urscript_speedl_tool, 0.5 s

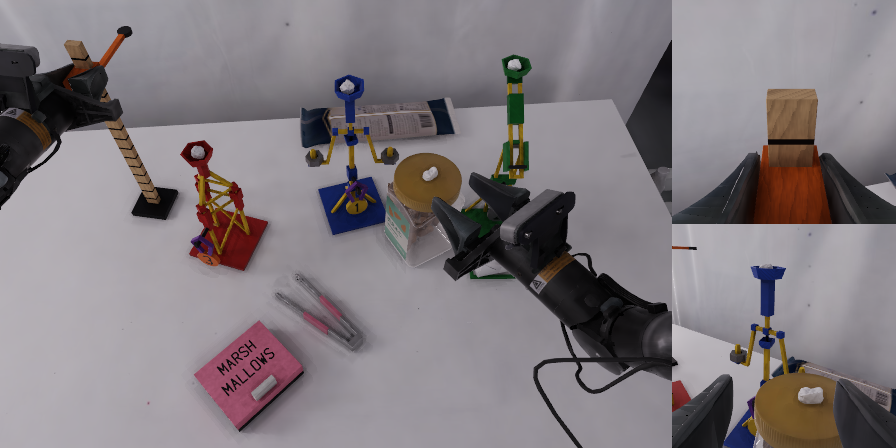R 127 497 388, -59 2 81, 81 0 59, 54. L -341 429 546, 18 18 97, 98 0 -18, 28. Camera 707, -3 82 58, 100 4 0

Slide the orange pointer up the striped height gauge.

speedl(in_tool([0.000, 0.000, 0.000, 0.00, 0.00, 0.00]), a=5) # right
rq_move(123) # right
speedl(in_tool([-0.010, -0.002, 0.003, 0.00, -0.01, 0.00]), a=5) # left
rq_move(200) # left
